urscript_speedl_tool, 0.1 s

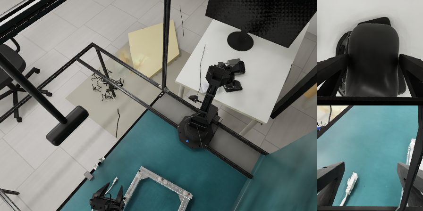R -216 1106 128, 23 33 92, 97 -9 -22, 62. L 494 1164 782, 64 77 -1, -3 1 -100, 59. Camera 1220, 0 89 46, 100 0 0

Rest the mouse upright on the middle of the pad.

speedl(in_tool([0.000, 0.000, 0.000, 0.00, 0.00, 0.00]), a=5) # right
rq_move(0) # right
speedl(in_tool([0.003, 0.003, -0.002, 0.00, 0.00, 0.00]), a=5) # left
rq_move(181) # left
